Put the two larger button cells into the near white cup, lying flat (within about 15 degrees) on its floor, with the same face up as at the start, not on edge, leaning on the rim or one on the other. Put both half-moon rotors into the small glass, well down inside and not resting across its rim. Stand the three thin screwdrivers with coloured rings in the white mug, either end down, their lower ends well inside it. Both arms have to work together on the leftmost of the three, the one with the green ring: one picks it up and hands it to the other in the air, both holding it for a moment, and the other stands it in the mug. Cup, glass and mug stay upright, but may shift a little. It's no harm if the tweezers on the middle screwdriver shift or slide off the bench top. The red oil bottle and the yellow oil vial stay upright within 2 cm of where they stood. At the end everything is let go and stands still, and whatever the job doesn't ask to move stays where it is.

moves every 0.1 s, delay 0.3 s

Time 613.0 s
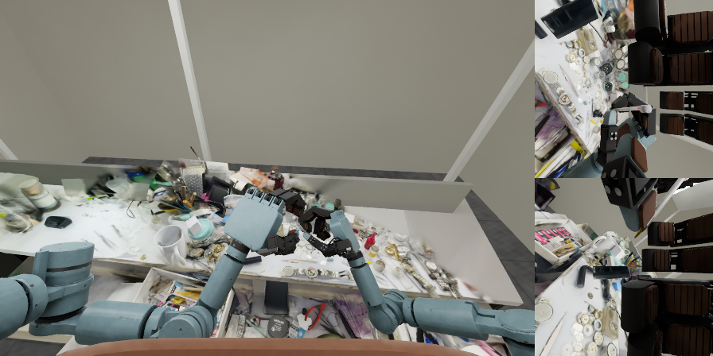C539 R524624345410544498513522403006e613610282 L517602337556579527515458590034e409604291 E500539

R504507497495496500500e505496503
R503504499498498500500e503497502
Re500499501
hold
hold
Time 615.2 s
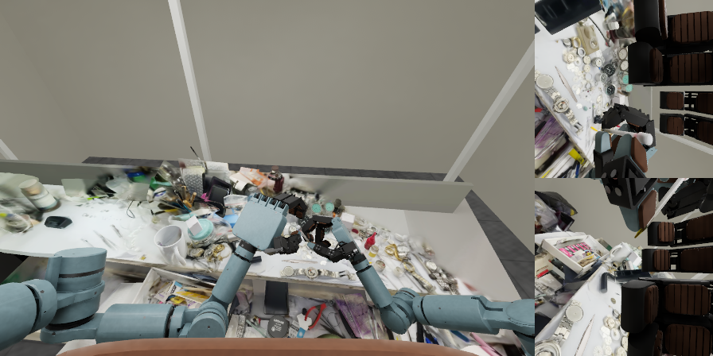C539 R526629343411542484523513404006e616607284 L520612343556578527515458590034e415606289 E500539

L502504500
L502503500
L502502500
L501502500
L501502500
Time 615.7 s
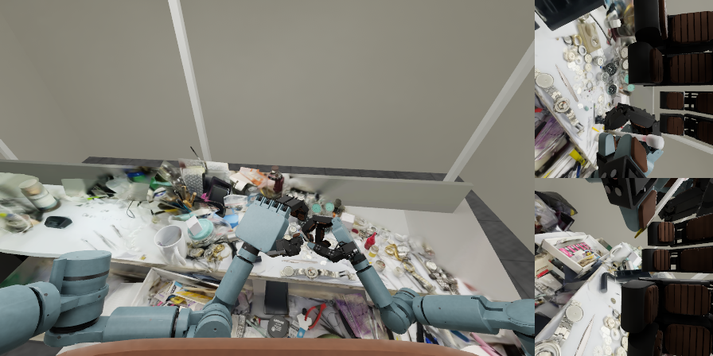C539 R526629343411542484523513404006e616607284 L521614343555579527515458590034e417606287 E500539

L502502501
L502502500
L501502500
L501502500
hold
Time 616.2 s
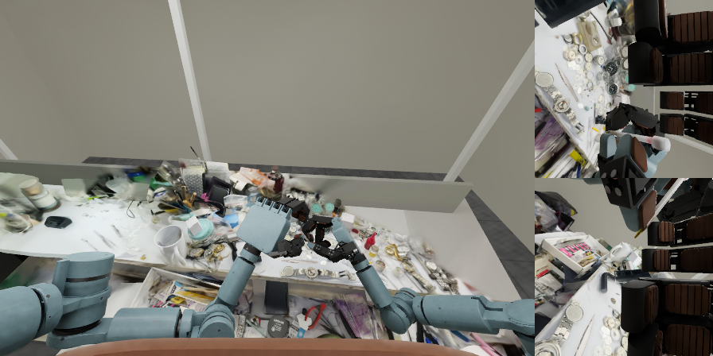C539 R526629343411542484523513404006e616607284 L522615343555579527515458590034e419606287 E500539

L501501500
L501502500
L501502500
L502502500
L502502500
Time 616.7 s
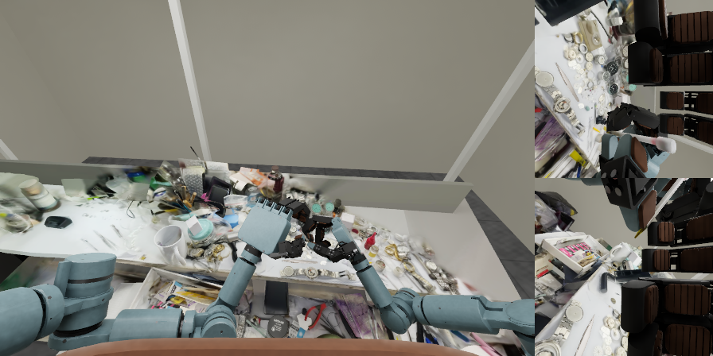C539 R526629343411542484523513404006e616607284 L523616343555579527515458590034e420607286 E500539

hold
hold
hold
hold
hold
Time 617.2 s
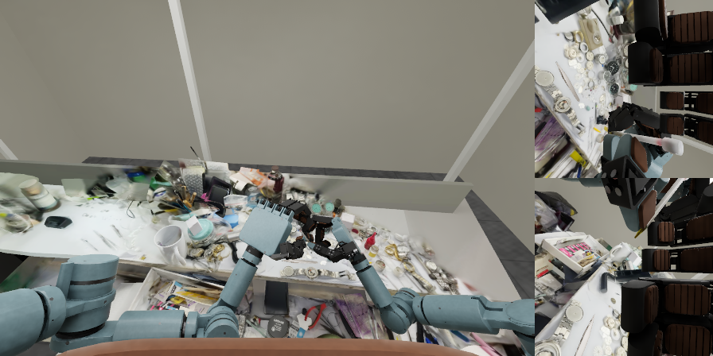C539 R526629343411542484523513404006e616607284 L523617343555579527515458590034e421607286 E500539

L500500500500500501479
L500500500500501500479
hold
hold
hold
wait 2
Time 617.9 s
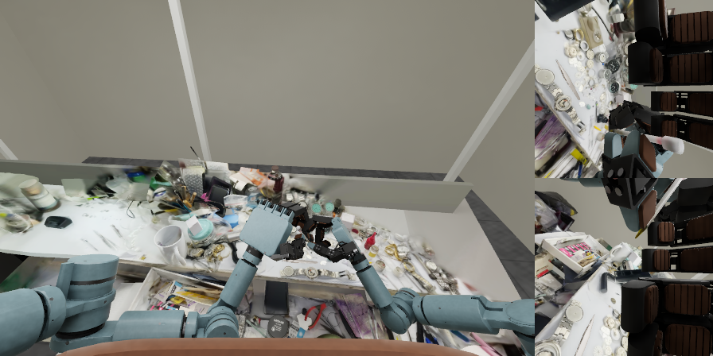C539 R526629343411542484523513404006e616607284 L523617343556579527516458590012e421607286 E500539

L500500500500500500495
L500500500500500500495
hold
hold
hold
hold
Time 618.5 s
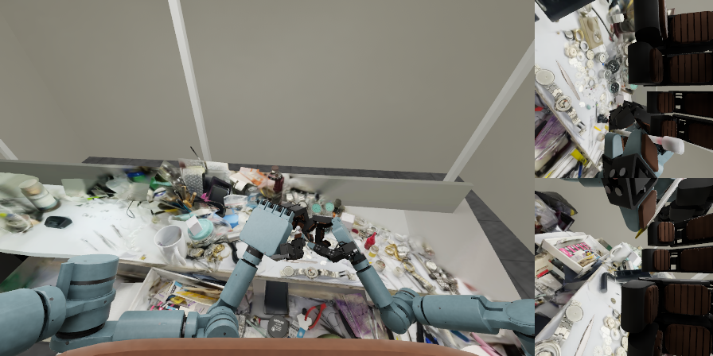C539 R526629343411542484523513404006e616607284 L523617343556579527516458590007e420607286 E500539

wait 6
R500500500499500500520
R500500500500500500520
R500500500500500500509
hold
hold
hold
R500500500500500500507 L497495500
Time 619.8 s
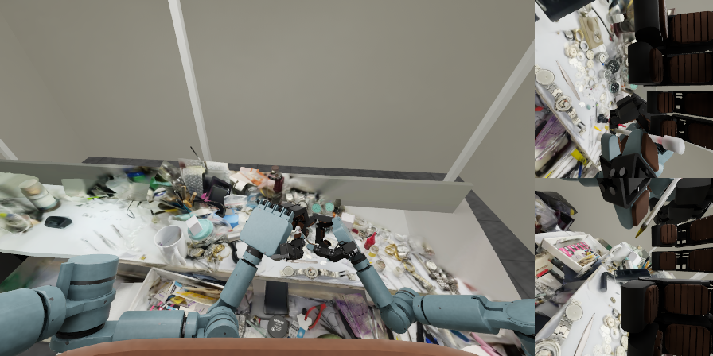C539 R527629343411542484523513403022e616607284 L523617343556579527516458590006e420607286 E500539

R500499500500500500507 L495491501
L494490501
L496493500
R500500500500500500540 L497494500
R500500500500500500540 L496493500
R500500500500500500540 L496492500
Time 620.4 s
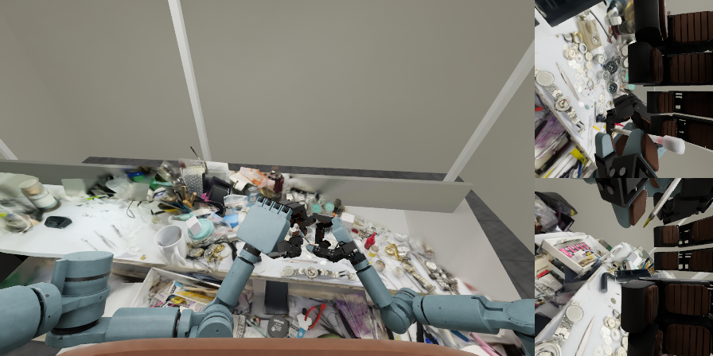C539 R526629343411542484523513403028e616607284 L522614343556578527516458589006e417606288 E500539

R500499500500500500535 L496493500
R500499500500500500522 L496494500
R500500500500500500507 L497494500
L498495500
L498495500
